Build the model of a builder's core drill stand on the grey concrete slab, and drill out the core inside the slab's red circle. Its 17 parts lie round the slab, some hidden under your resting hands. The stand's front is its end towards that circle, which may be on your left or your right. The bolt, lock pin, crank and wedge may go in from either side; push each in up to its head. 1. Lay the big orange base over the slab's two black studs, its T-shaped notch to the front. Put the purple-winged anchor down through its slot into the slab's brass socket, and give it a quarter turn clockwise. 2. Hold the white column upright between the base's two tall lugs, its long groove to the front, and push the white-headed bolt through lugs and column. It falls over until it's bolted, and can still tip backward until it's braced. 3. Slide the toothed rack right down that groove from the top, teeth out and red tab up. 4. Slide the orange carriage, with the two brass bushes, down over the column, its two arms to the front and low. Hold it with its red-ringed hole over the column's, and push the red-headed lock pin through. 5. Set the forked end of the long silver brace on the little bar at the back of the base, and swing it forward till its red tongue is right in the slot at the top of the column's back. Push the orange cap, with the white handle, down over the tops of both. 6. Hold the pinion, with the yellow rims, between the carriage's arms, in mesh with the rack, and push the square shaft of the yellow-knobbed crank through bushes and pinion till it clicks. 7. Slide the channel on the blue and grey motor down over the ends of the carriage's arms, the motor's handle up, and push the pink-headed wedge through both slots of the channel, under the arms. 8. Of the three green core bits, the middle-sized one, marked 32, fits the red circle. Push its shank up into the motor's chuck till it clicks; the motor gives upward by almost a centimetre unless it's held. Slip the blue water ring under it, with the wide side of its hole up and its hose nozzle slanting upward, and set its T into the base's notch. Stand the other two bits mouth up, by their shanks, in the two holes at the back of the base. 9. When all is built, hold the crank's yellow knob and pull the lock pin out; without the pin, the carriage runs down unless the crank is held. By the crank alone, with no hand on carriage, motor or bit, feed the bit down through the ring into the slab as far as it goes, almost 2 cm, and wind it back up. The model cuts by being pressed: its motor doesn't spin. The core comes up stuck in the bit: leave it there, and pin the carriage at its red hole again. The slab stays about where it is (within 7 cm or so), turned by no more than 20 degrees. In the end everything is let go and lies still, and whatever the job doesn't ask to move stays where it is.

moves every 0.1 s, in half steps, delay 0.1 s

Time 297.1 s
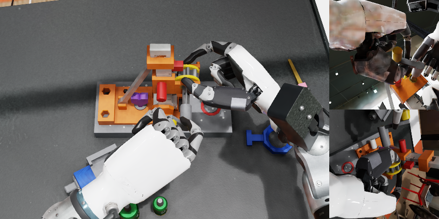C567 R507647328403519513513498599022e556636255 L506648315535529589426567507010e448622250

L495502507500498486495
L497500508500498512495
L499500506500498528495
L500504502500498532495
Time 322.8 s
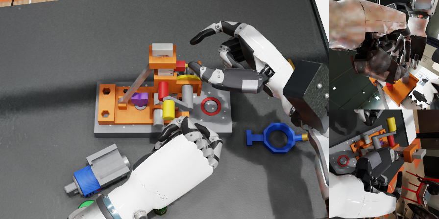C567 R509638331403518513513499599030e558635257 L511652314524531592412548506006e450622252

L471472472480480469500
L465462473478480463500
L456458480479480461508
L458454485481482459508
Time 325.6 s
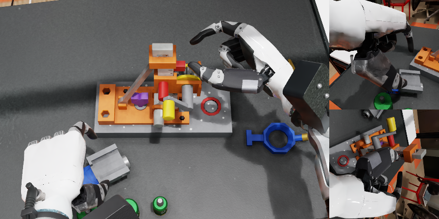C567 R509638331403518513513499599030e558635257 L474665302530591530536518408061e440621236

L483516508483478488500
L489512509489486493500
L491510511495490495500
L495510511497492496500
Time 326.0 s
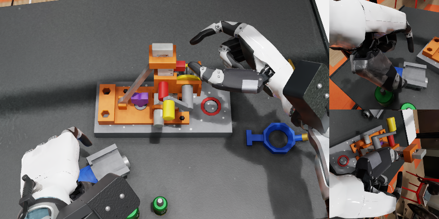C567 R509638331403518513513499599030e558635257 L472670301532592523546506411061e442624238

L495510509497492496500
L495508509499492496500
L499508510499492496500
L497508512499492496500
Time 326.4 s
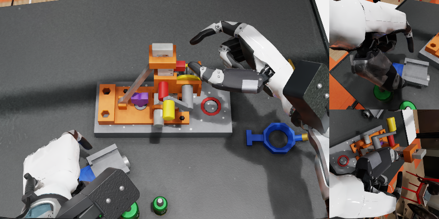C567 R509638331403518513513499599030e558635257 L473673301534592521549502413061e444625238

L495504509498494498500
L495496509
L499492510
L499492508
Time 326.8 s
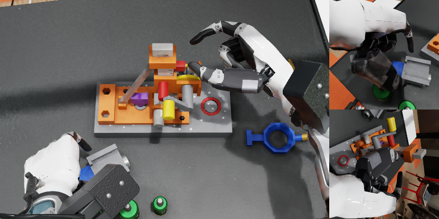C567 R509638331403518513513499599030e558635257 L472674301533592519550500414061e444626239

L499492510
L499490510
L499492508
L501494506
L499496504
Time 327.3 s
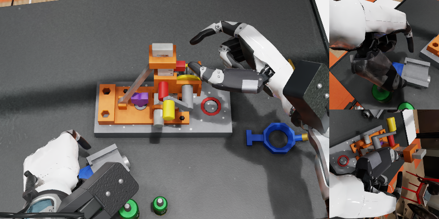C567 R509638331403518513513499599030e558635257 L472673302534592520551501414061e444625239

hold
hold
hold
hold
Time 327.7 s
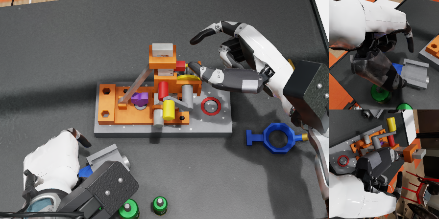C567 R509638331403518513513499599030e558635257 L472673302534592521551501414061e444626239

L502508500
L504514502
L506518503
L508522503
L510526499
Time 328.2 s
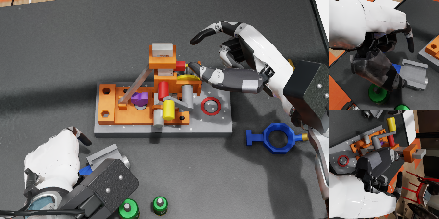C567 R509638331403518513513499599030e558635257 L472675303534591522552501414061e445626239

L510526499
L510522499
L512524500
L510524499
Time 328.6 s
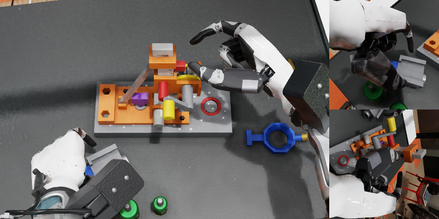C567 R509638331403518513513499599030e558635257 L474678304534591522552501414061e447628240

L510526499
L508516499
L506512497
L505506495500502502496
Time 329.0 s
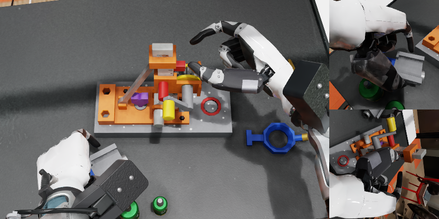C567 R509638331403518513513499599030e558635257 L474680304534591521552501415061e448629240

L505506495
L505504495
L505504495
L505504495
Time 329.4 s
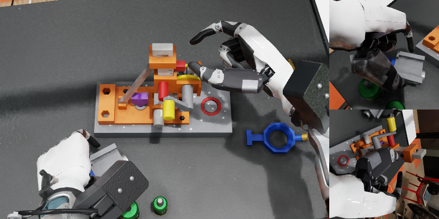C567 R509638331403518513513499599030e558635257 L475681304534592522552501414061e448629240

L504504497
L502502498500500500460
L502500498500500500460
L498500500500500500460
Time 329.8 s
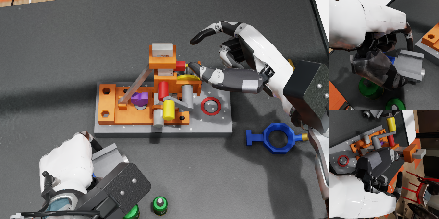C567 R509638331403518513513499599030e558635257 L475681304534592521551501414051e448629240

L498500500500500500460
L500500500500500500460
L500484500
L500466500
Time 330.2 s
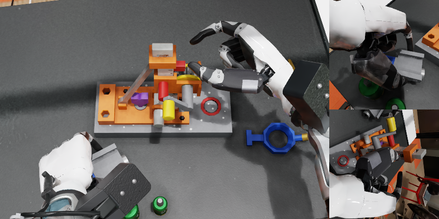C567 R509638331403518513513499599030e558635257 L475681303533592521551501414051e448629240

L500450500
L499442506
L495456507
L497476506
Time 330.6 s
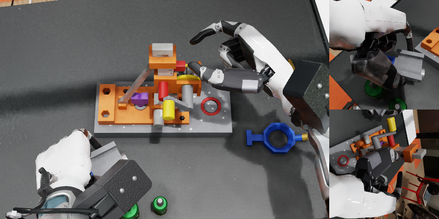C567 R509638331403518513513499599030e558635257 L476674303533592520550501414051e447627241

L497488506
L497490510
L499490510
L499490510
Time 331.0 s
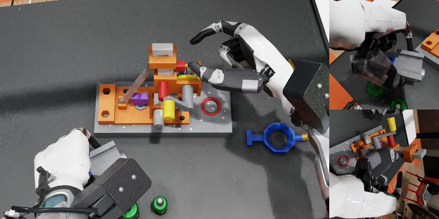C567 R509638331403518513513499599030e558635257 L475673303533592520550500414051e447627242

L497492508
L499496504
hold
hold
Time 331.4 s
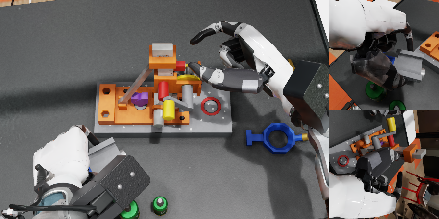C567 R509638331403518513513499599031e559635257 L475673303534592521551501414051e446626241

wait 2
R506476485494494503500 L501482496510506497490
R510452469485486506500 L501466492521514495490
R514442451476478511500 L508448487529524492490
R514448441472472515500 L516438488533532492490
R512464437467470518513 L520434486533538492490
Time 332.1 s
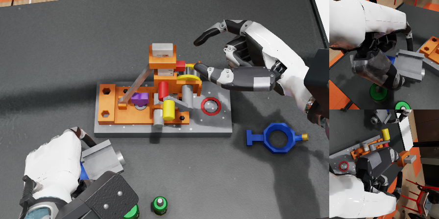C567 R511630324401515500502509600031e563633256 L474667301538588528542510410051e441622234

R512470439467470518513 L524436485531542494490
R509478445465470518518 L526440485529546496490
R507484448465470518514 L528444487527546495490
R504486452465470520511 L524452489527546497490
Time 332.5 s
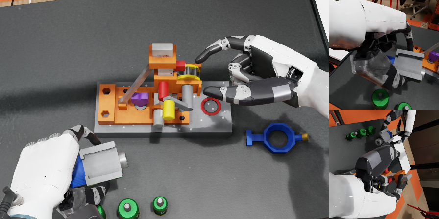C567 R513625315402504480482527595049e567631257 L477658299547583530519524405051e435613226

R503490458465472520506 L519458490525544497490
R499492460467472518500 L517464490524544499490
R493496461467472518500 L518468488524542501490
R485500460467472518500 L514474488524542503490
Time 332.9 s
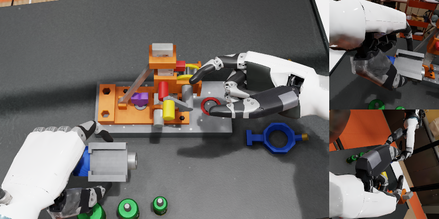C567 R513623308407488464462540583051e568629259 L481651299555578529495538408051e433607223

R480504463470476516500 L512478487524540503490
R485504476480484512500 L511480489524540503490
R493502489489494507500 L511482489524538503490
L513486490524538505490
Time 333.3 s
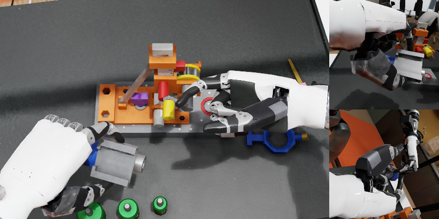C567 R510624304413478456451547574051e566629260 L484646299560575528472552419051e433608225

L512492487523536507490
L514496488523534507490
L512498487525532507490
L513496490527530509490
